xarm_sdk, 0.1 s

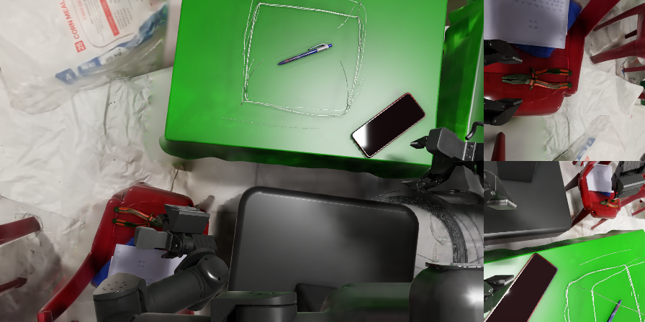R 278 -123 132, 2 54 -84, 94 -29 -16, 84. L 116 485 -90, 13 55 -82, 98 -18 3, 49. Camera 228 262 1165, 6 0 -100, 0 -100 0
right.set_servo_cartesian([278.5, -123.3, 131.7, -169.0, -31.3, 67.4])
right.set_gripper_position(683)
left.set_servo_cartesian([116.4, 485.2, -90.1, 177.8, -34.7, 80.9])
left.set_gripper_position(399)

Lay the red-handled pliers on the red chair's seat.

right.set_servo_cartesian([278.3, -123.0, 131.8, -169.1, -31.3, 67.4])
right.set_gripper_position(692)
left.set_servo_cartesian([112.2, 472.3, -51.0, 177.8, -33.9, 80.7])
left.set_gripper_position(407)
